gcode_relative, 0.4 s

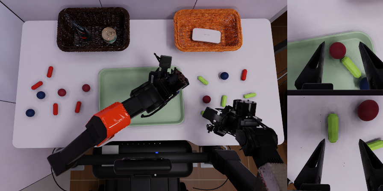R 179 -303 62, 36 21 -91, 86 -44 24, 49. L 370 -100 87, 70 -17 -69, -17 -98 6, 50. Camera 145 -2 874, 15 -1 -99, -2 -100 0

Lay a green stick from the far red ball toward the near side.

T1 G91 G1 X0.5 Y-0.2 Z-3.7 A0.0 B0.8 C-0.3 S49.9
T2 G91 G1 X0.0 Y0.0 Z0.0 A0.0 B0.0 C0.0 S50.0
